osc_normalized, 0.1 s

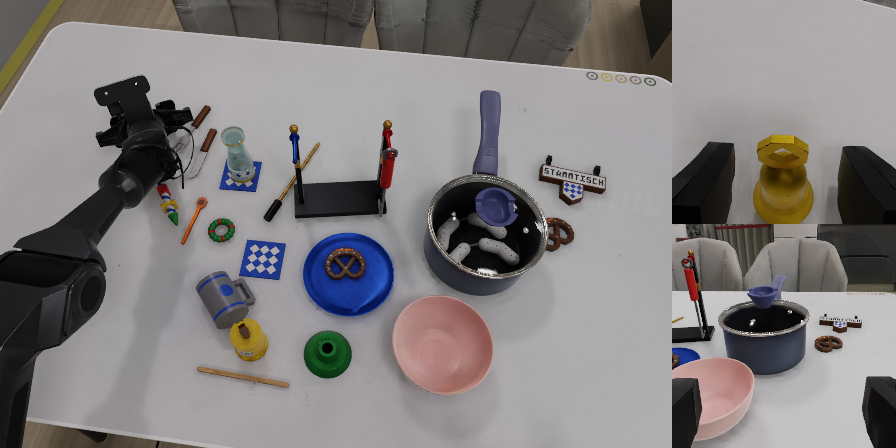R 182 -267 173, 98 13 -13, 12 -99 -4, 80. L 666 389 26, 73 48 -48, 53 -85 -3, 49. Camera 116 -37 698, 49 7 -87, 14 -99 0

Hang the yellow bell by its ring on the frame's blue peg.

[0.000, 0.000, 0.000, 0.000, 0.000, 0.000, -1.00, 0.000, 0.000, 0.000, 0.000, 0.000, 0.000, -0.21]
